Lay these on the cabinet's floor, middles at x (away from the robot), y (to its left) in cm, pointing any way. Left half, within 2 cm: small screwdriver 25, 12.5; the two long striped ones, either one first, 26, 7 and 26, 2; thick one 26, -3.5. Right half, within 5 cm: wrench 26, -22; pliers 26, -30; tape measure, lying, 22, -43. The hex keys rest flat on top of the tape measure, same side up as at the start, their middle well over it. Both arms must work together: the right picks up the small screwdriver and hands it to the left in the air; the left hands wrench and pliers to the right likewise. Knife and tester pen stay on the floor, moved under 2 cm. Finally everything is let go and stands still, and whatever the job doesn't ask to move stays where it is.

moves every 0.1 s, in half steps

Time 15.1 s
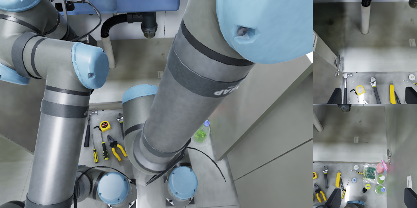C556 R539567353498588547600497509087 L438602374497586550600500507088

R481522507496498500490 L500500500500500500460
R463544513492496499490 L500500500500500500460
R434574527482492501491 L500500500500500500460
R425582535476492500500 L500500500500500500474
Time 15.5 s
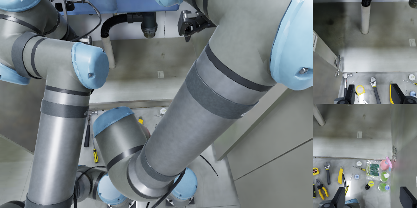C556 R531575356497591541599498512078 L438602374497586550600500507051

R413592542472492500500 L500500500500500500490
R415590542472492500500
R415596538476492500500
R415600534478490500500
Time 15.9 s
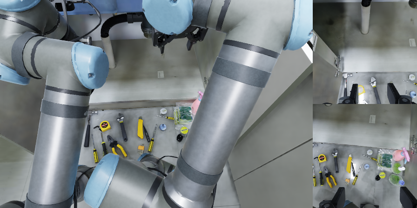C556 R515593363495597525598501517078 L438602374497586550600500507044

R414606522488492501500
R413610516494490502500
R418616502504492500500
R418616496508492499500
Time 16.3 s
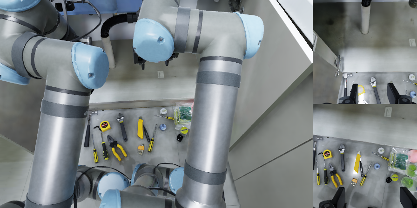C556 R500613366493597522597502523078 L438602374497586550600500507044

R421620488514494499500 L496496496500494496500
R421620488516494501500 L495492490503488490500
R425620486516494501500 L489486483503480482500
R425620488516492501500 L488482479503476480500
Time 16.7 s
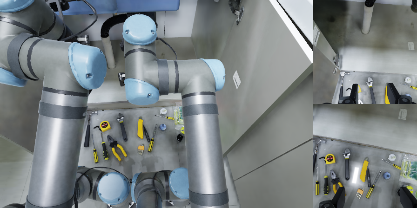C556 R487633364492595529596500526078 L437601372498586551599495513044

R425620490514492499500 L488480479503478482500
R422622492512492501500 L491484481503480484500
R422622496508494501500 L495488488503490490500
R422622500506494500500 L496492494502496496500
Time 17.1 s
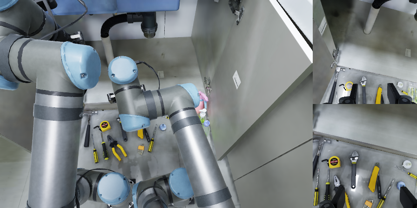C556 R471658362490592537595498531078 L435599370500586552595484526044

R421622506502492500500 L500496496
R421620510500492502500 L500498498
R423618510498492502500
R423618510496492502500
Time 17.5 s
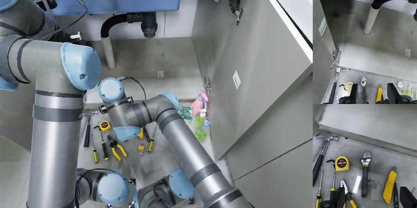C556 R457680364487592536593499536078 L435598369500585552596485525044

R425618510496492502500
R423620508498492502500
R425620505500492502500
R426622503502492500500
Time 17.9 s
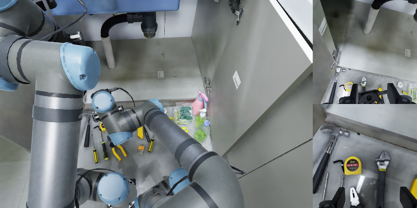C556 R444699365484593535591500541078 L435598369500585552596484525044

R432622501504492500500
R432620499504494500500
R450602500502494502500
R464584499
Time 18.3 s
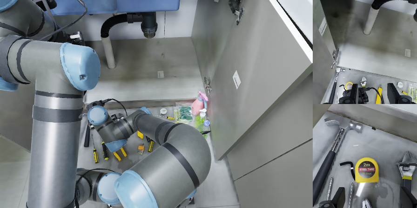C556 R432721366482592536589500545078 L435598369500585552596484525044

R484546499
R492520497
R500502500
hold
R500514506
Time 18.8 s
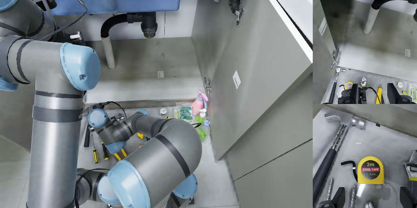C556 R430726365481592536589501545078 L435598369500585552596484525044

R497526512502498498500
R492548521
R490558525
R488564525
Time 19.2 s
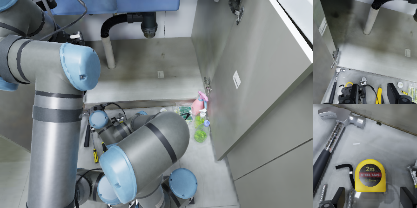C556 R429734369482591536589499546078 L435598369500585552596484525044

R488558525
R491544519
R493532516
R495514508
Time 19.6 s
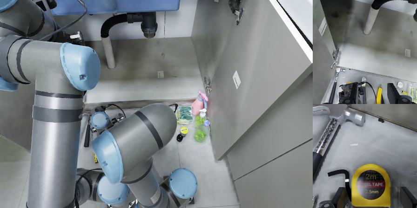C556 R427742372482592536589499546078 L435598369500585552596484525044

R498506504
hold
hold
R500500500
R500502500
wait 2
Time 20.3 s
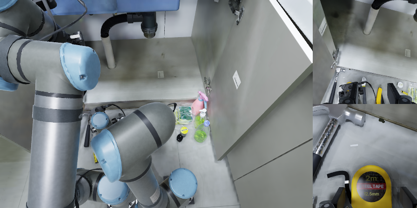C556 R427742372482591536589499546078 L435598369500585552596484525044

R500504500
R500504500
hold
R500502500
hold
R500504500
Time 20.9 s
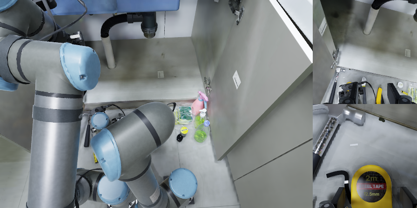C556 R427743372482591536589499546078 L435598369500585552596484525044

hold
hold
R500502500
R500504500
hold
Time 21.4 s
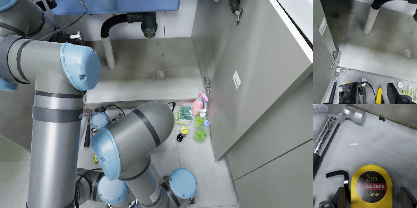C556 R427744372482591536589499546078 L435598369500585552596484525044

hold
R500502500
hold
R500504500
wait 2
R500502500
hold
R500504500
hold
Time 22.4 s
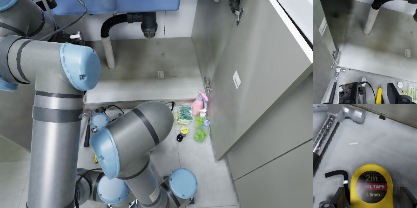C556 R427745372482591536589499546078 L435598369500585552596484525044

hold
R500502500
hold
R500504500
hold
R500504500
hold
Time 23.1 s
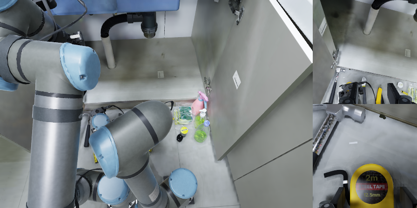C556 R427745372482591536589499546078 L435598369500585552596484525044

hold
R500502500
R500504500
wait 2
R500502500
hold
R500504500
hold
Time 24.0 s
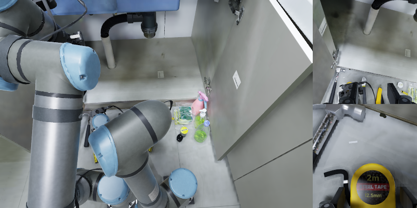C556 R427746372482591536589499546078 L435598369500585552596484525044

hold
R500500500
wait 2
R500498500
R500496500
R500494502
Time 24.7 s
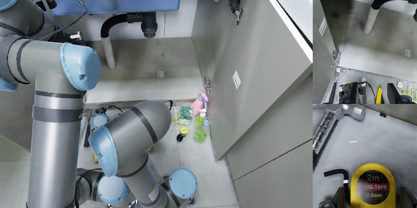C556 R427746372482592536589499546078 L435598369500585552596484525044

R498492502
R498492504
R498494502
R498496502
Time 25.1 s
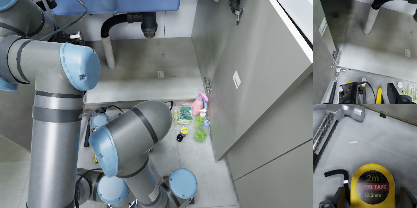C556 R427746372482592536589499546078 L435598369500585552596484525044

R498476502
R496456502502498502500
R498462500502498502460
R498484500500498502460
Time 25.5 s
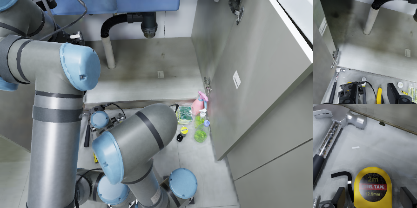C556 R427740372481591536588500547070 L435598369500585552596484525044

R500500500500500500460
R500498500500500500460
R500498502500500500460
R498498502500500500460
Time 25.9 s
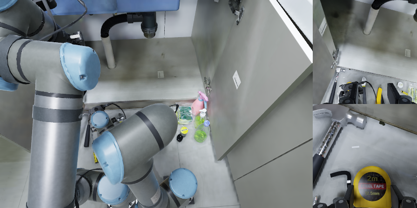C556 R427740372481591536588500547054 L435598369500585552596484525044

R498498502500500500460
R500498500
R500470500
R500440500
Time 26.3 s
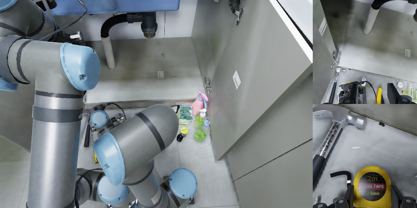C556 R427738372481591536588500547054 L435598369500585552596484525044

R508396505500504500490
R518374507498508500490
R546364523494520502490
R570376533492528501490
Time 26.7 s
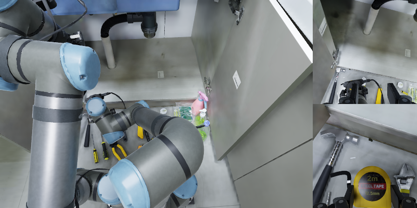C556 R432716375484592535592501540054 L435598369500585552596484525044

R599400545490540501490 L504528500496500500500
R609416550488544501490 L508558503492498499500
R624438557488552499490 L514600505486498499500
R628448560488552499490 L516620507484500501500
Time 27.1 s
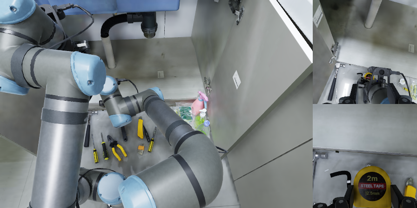C556 R449702383492594532599503516054 L436607370500588548595485527044

R634466560490556497490 L520636505482500501500
R634472562492556499490 L520638505482500501500
R636482562494558498490 L520640505482500499500
R638486562496556496490 L520640507482500499500
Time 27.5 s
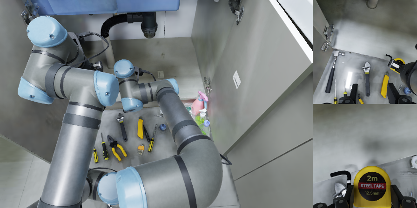C556 R474697394503596527598502480054 L440633371500593538595489528044

R638492562496556494490 L520640507482500499500
R638498562498556494490 L520640507482500501500
R636500562500558494490 L520642507482500501500
R638502562502558494490 L521644508480500501500
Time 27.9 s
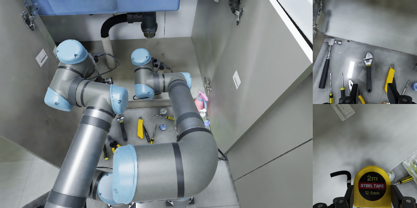C556 R502696407518596522582498443054 L444661372500597526595492529044

R638504562502558494490 L520646507480500501500
R638506562505558492490 L519646509480500501500
R636512562507556490490 L520646507482500501500
R636518562509556491490 L520644507482500501500
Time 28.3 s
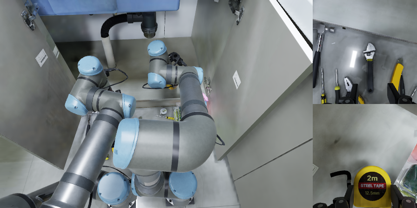C556 R528697418530594517556497417054 L447687373500599515595496530044

R628534560511550491490 L518646505482500501500
R616546553511548491490 L518644507482500501500
R572558533506528494490 L516644505484500499500
R533558514502514498490 L516640505484500499500
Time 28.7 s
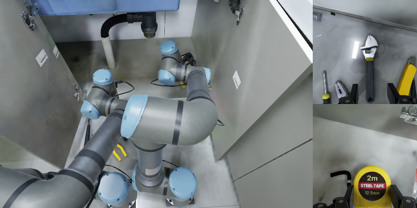C556 R545704426538592513533500406054 L450710375500600506595498530044

R504544502 L510616501488498499500
R502528500 L508594501492498501500
R502510500 L504550498
R500506500 L502524498
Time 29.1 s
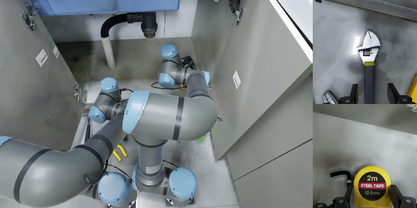C556 R546710427538592513533500405054 L452727375500600500595500531044

L498504498
L498504500
L498504500
hold
hold
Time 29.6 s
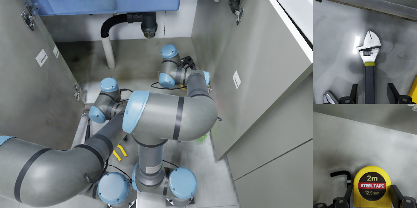C556 R546710427538592513532500405054 L452727375500600500595500531044

hold
hold
R500500500500500500516
R500500500500500500516
R496480498500500500516
